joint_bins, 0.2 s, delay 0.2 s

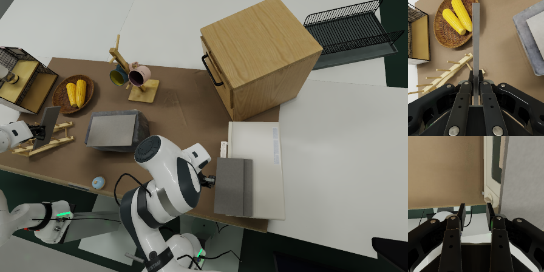R joints 60 -65 -42 -142 -46 73 31, 301 -470 218, -8 -25 -97, 7 -97 24, 34. L joints -49 -40 9 -145 44 110 -38, 395 275 267, 49 34 -80, -11 -89 -45, 9. Camera 255 -583 921, 30 20 -93, 20 -97 -15

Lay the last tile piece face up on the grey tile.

125 117 123 129 129 130 120 99 124 134 118 121 146 137 122 1
